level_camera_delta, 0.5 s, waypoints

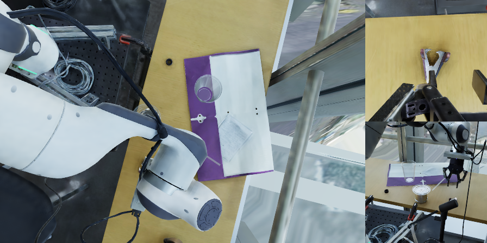R -98 773 -124, -46 88 13, 28 0 96, 46. Camera 867, 0 100 4, 100 0 0

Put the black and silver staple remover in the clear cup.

R522524466507511518501
